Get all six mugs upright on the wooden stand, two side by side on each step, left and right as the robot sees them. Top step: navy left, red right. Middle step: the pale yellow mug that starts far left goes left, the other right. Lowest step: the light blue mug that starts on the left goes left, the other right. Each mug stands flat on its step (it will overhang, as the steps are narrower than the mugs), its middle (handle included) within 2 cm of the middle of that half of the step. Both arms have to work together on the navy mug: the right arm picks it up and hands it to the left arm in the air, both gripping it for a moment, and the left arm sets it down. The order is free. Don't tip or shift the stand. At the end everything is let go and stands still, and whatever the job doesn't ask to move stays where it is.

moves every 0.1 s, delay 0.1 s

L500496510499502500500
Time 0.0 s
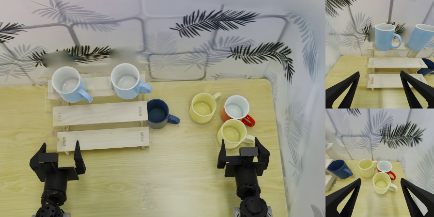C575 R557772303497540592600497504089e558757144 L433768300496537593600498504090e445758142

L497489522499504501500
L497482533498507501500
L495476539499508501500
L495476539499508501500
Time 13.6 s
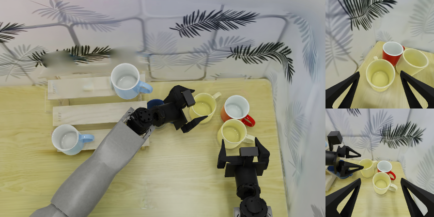C575 R557772303497540592600497504089e558757144 L533793335583543535539499408089e426757227

hold
hold
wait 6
L504507501
L508514501
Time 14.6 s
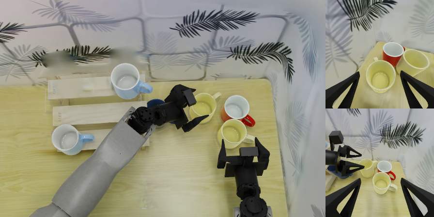C575 R557772303497540592600497504089e558757144 L534793335583543535539499408089e427757227

L512517502
L514513503
L511507505
L507504506
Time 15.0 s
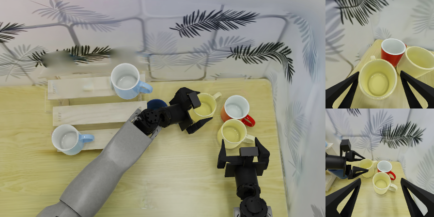C575 R557772303497540592600497504089e558757144 L538800335583544534538499408089e431758228

L503502505500500500476
L500501503500500501476
L499500501500500500486
L499499501500500500486
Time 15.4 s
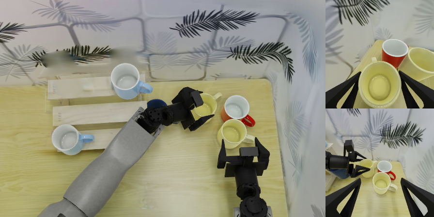C575 R557772303497540592600497504089e558757144 L540801336583544534538499408081e434757229

L499499501500500500486
L499494501500497500490
L499488502500494500490
L499491501500490500490
L500492501501487499490
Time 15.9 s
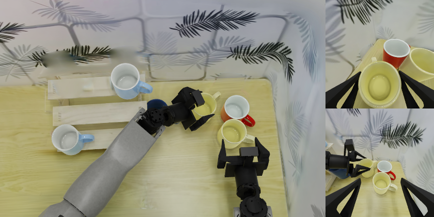C575 R557772303497540592600497504089e558757144 L539800337580546538543500410081e434758228

L501494501501484498490
L505493499501483498490
L507494497500483498490
L506495498500484498490
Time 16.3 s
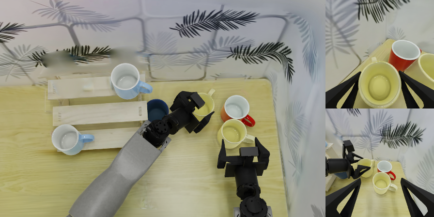C575 R557772303497540592600497504089e558757144 L537801337568546556563500423081e438762219

L505495499501486498490
L504494500501488498490
L502499501500492498490
L502504502500495499490
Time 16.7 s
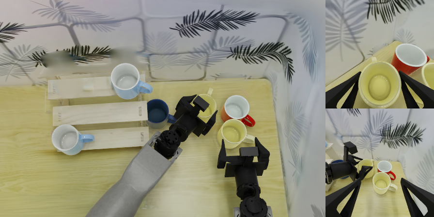C575 R557772303497540592600497504089e558757144 L538801337557546568577500436081e445764211

L500505502501497499490
L500504502
L499502501500499500514
L498500501500499500510
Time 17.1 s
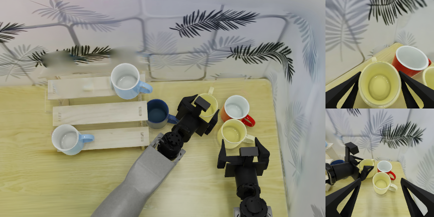C575 R557772303497540592600497504089e558757144 L540801338556544570578499438081e447764210

L498500501500499500508
L498500502
L498499502
L499499501
L496491497
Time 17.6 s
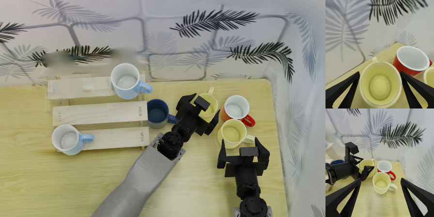C575 R557772303497540592600497504089e558757144 L539801338556544571579499439089e447764210

L494483494
L494483493501504500500
L494489494500508500500
L492498496499513501500
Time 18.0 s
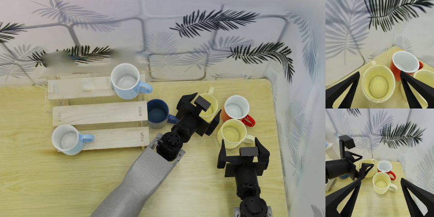C575 R557772303497540592600497504089e558757144 L539794336557542570578499437089e446765209

L491501500500517501500
L492499503501519501500
L490499505501518501500
L491500504501517501500
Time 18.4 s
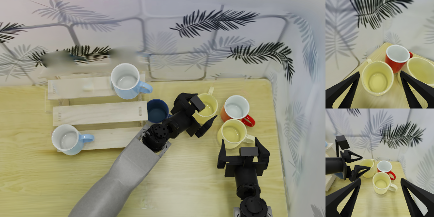C575 R557772303497540592600497504089e558757144 L538795334572543555561498421089e436763216

L493501503500516501500
L494501502500512500500
L495499503500509500500
L497500501500505500500
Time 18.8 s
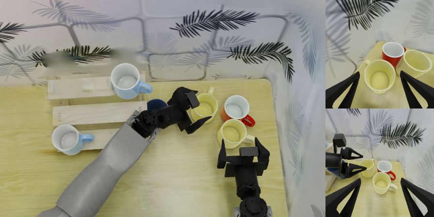C575 R557772303497540592600497504089e558757144 L536794335582543537541500409089e429758226

hold
hold
L500502498
L500502498
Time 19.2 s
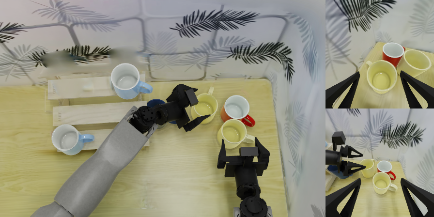C575 R557772303497540592600497504089e558757144 L535794335583543534538500408089e428757228

L499502499
hold
hold
hold
hold
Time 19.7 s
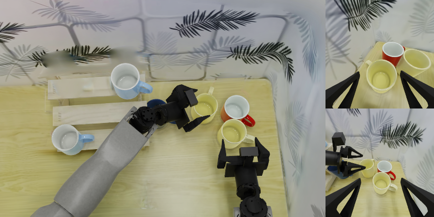C575 R557772303497540592600497504089e558757144 L535794335583543534538500408089e428757228

hold
L506505500
L511511500
L513513502
L517509504
L513505505
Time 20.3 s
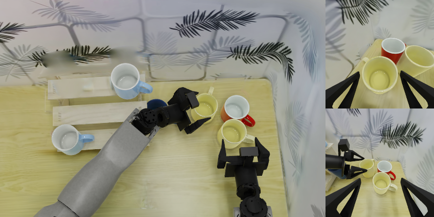C575 R557772303497540592600497504089e558757144 L537800334583544533538498407089e430757228

L508503505
L504500504501499500476
L502499503501499501476
L501499502501500501485
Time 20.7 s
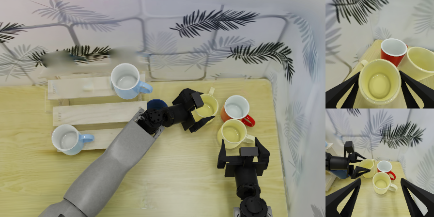C575 R557772303497540592600497504089e558757144 L540801336584543534538498408082e434757229

L501498502501500500485
L501499501501500500485
L501490500
L500480499500499501490
L493469489500493500490
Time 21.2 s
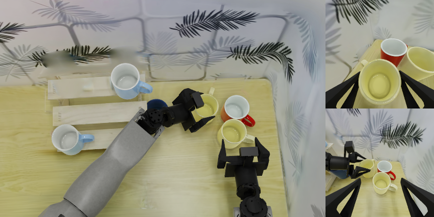C575 R557772303497540592600497504089e558757144 L540801335583545534538499408082e433758228

L491457480502489498490
L481450475502485497490
L475458469500485498490
L483472477500491498490
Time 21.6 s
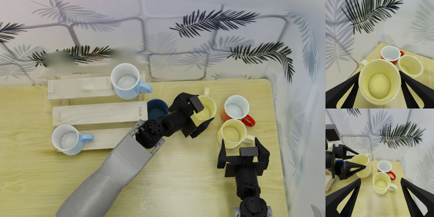C575 R557772303497540592600497504089e558757144 L535786329575546548554500416082e428761217

L478474480500489498490
L466465484501483498490
L462459485503482497490
L469473481501486497490e501506457
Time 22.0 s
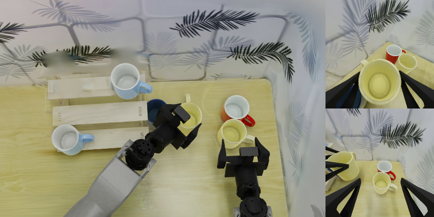C575 R557772303497540592600497504089e558757144 L524779322565547560568501427082e424764203

L473481484500488498490
L472481488501487498490
L469477493502487498490
L470479494502487498490
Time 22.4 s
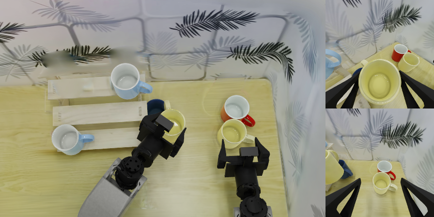C575 R557772303497540592600497504089e558757144 L511772316552547571581500441082e424765188

L469482495502487498490
L469484496502486498490
L470485497501487498490
L469485499501487499490
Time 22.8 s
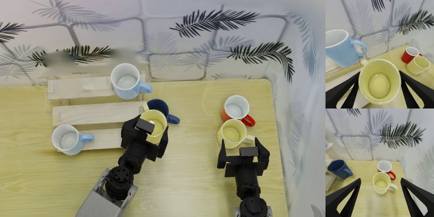C575 R557772303497540592600497504089e558757144 L495767314535547581592500460082e428766176

L467485500502487499490
L469486501502487498490
L468488502502487499490
L467488503502486499490e511500492
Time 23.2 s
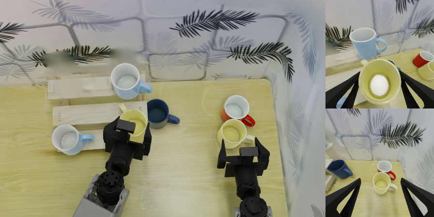C575 R557772303497540592600497504089e558757144 L482764315519547586598500478082e432765170

L469488504502487499490e509500495
L467488506503487499490
L466489507503486498490
L469490507502486498490
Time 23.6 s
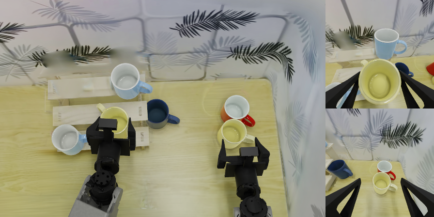C575 R557772303497540592600497504089e558757144 L468763316502547588600501497082e437766168

L469491509502486499490
L468492511502486499490
L469492511502487499490
L472491512503488500490e507502513
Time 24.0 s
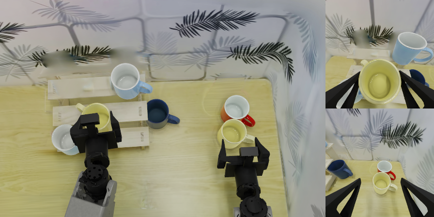C575 R557772303497540592600497504089e558757144 L455763319485547587599501516082e444766168

L479491511503491500490e502502513
L482493510502493499490
L486493508502494499490
L486493507502494500490
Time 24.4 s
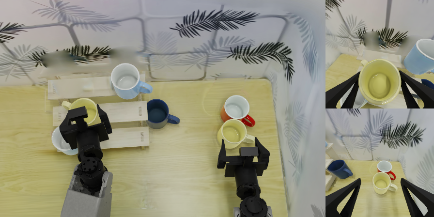C575 R557772303497540592600497504089e558757144 L447763322475547585596501528082e447767172

L493492506503497500490e494501508
L493491505503497500490e492501507
L491492505503497500490
L491492506502496500490
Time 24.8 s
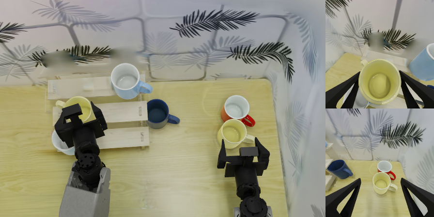C575 R557772303497540592600497504089e558757144 L443763323470546583594500533082e447767174

L492493506502496500490
L491492506502496500490
L494492504502498500490
L496492503
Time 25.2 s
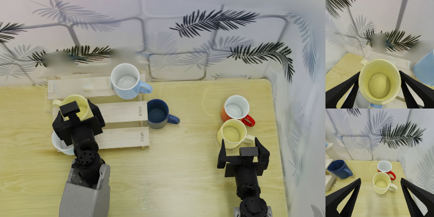C575 R557772303497540592600497504089e558757144 L441763325467547582593501537082e448767176

L497493502
L498492502
L497492502
L497493502
L498493502
L499495501
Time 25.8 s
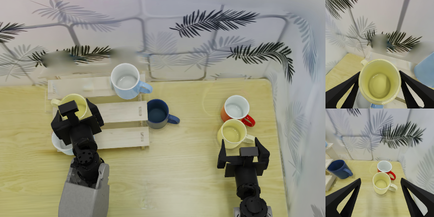C575 R557772303497540592600497504089e558757144 L441762325467546582593501537082e448767176

L500497501
hold
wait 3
L500507502
L500515504
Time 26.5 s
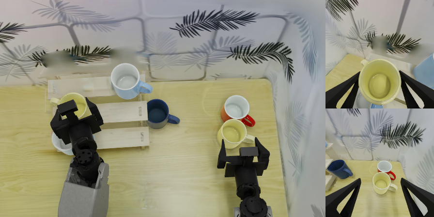C575 R557772303497540592600497504089e558757144 L440761325466545583593500537082e448767177

L501522503
L502522502
L501515501
L500513500
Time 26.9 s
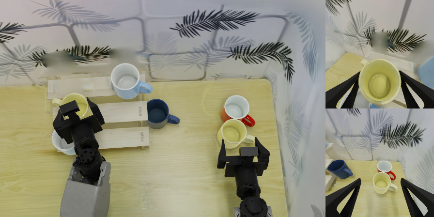C575 R557772303497540592600497504089e558757144 L440767327466545583592500538082e448767176

L500511500
L501512499
L501510499
L500509499
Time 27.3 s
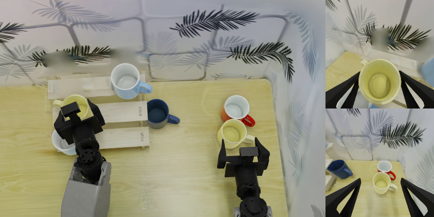C575 R557772303497540592600497504089e558757144 L440771327466545582592500539082e448767176

L500509499
L501509499
L501509499
L501507499
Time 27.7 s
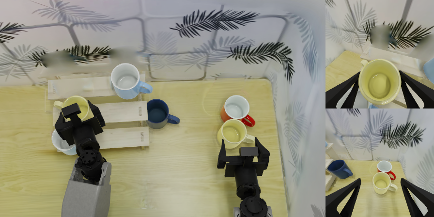C575 R557772303497540592600497504089e558757144 L440774327465545582592500539082e447767175

L501505499
L501504499
L501504499
L501503499
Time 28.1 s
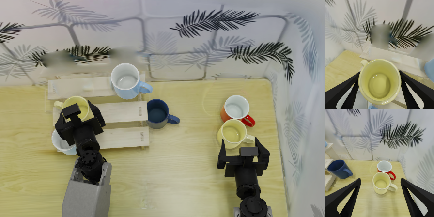C575 R557772303497540592600497504089e558757144 L440774327465545583592500539082e447767175

L501503499
L501503499
L501503499
L501502499
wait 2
L500501500500500500514
L500501500500500500510
L501501500500500500508
hold
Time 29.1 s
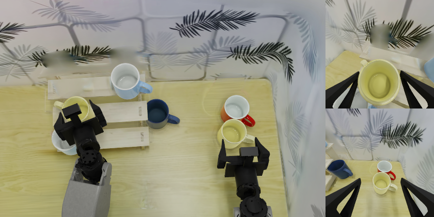C575 R557772303497540592600497504089e558757144 L440774327466544583592500538089e447767175

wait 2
L501491496
L502482493
L506481495501504500500
L509486498501508500500
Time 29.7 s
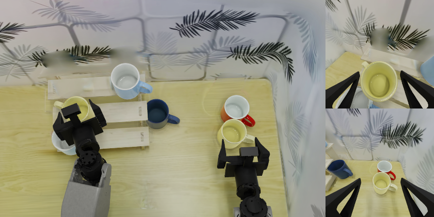C575 R557772303497540592600497504089e558757144 L441769326466543584593500538089e446767175

L512491502501514500500
L512493505501517501500
L512493507501518502500
L511492508502518501500
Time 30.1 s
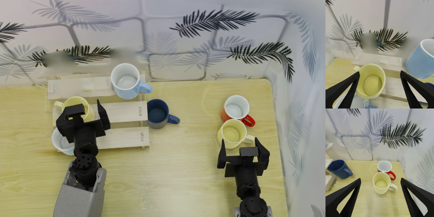C575 R557772303497540592600497504089e558757144 L447766327484542589598499518089e437766174

L515489509502519500500
L513488509502519501500
L513488509503519501500e453490516
L512489509503518501500
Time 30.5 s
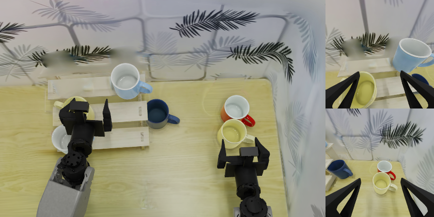C575 R557772303497540592600497504089e558757144 L453763329506540591600499494089e423765177

L512489510502518501500
L511490510502518501500
L512489510502519500500
L512490510502519500500
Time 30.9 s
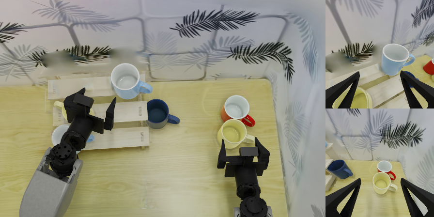C575 R557772303497540592600497504089e558757144 L460758332531537588594499467089e407760184

L510490512502518500500
L511490512502518500500
L511490512502518499500
L510490513502518499500
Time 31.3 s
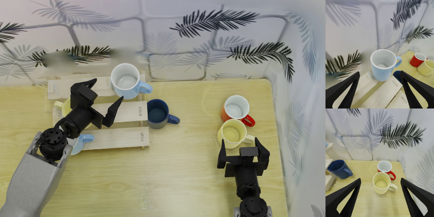C575 R557772303497540592600497504089e558757144 L468755335558534574579499438089e395754196

L509492514502516499500
L507494514502514499500
L505495511501511499500
L504497509501509499500
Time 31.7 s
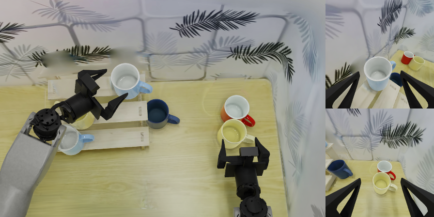C575 R557772303497540592600497504089e558757144 L473753339574531559562499422089e390750207

L503497508501508499500
L504500507500508499500
L503499507500507499500
L502498508501506499500
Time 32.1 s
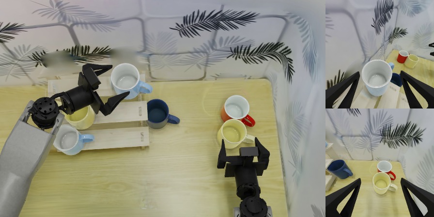C575 R557772303497540592600497504089e558757144 L475753341581530550553499415089e390748213

L503498508501506499500
L503499505500504500500
L500499503
L500499501
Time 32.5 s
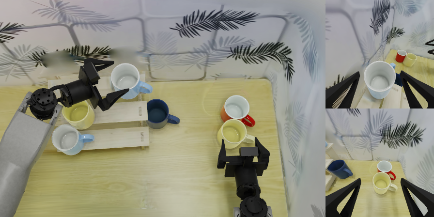C575 R557772303497540592600497504089e558757144 L475753344585530544546500411089e390746218

hold
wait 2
L505504502
L510509504
L512512505
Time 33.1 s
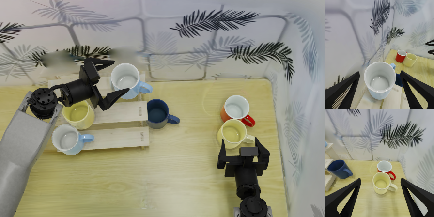C575 R557772303497540592600497504089e558757144 L476754344585530544546499411089e390746219

L512511506
L508507506
Re507500500 L505505505
Re507500500 L502502503501499500476
